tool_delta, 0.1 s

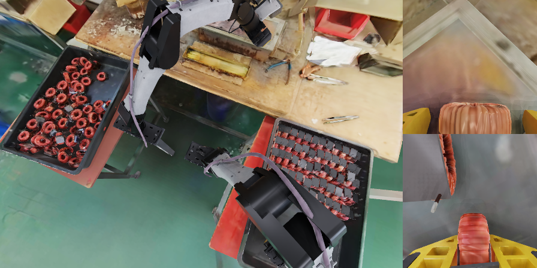R 244 656 -212, 0 100 0, -80 0 -60, 19. L 226 521 564, 61 74 30, 43 1 -90, 76. Camera 654, -1 96 26, 100 1 0

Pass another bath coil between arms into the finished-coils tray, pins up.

R493499503500498500481 L509500495501502498501
